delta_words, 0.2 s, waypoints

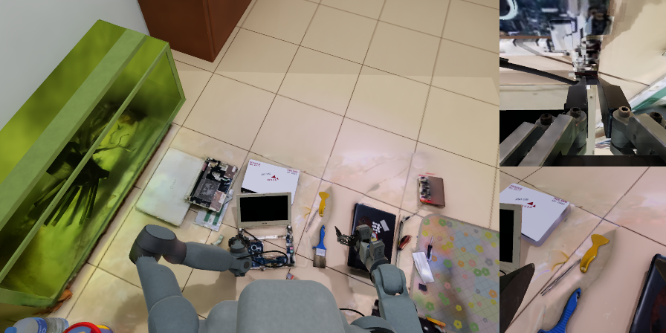R 385 1294 350, -21 58 79, 97 2 25, 101. L -56 1488 346, -2 85 52, -100 0 -4, 10. Camera 1538, -1 91 42, 100 1 0

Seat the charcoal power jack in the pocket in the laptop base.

L left 1 down 7 near 4 tipaway 0 close 10
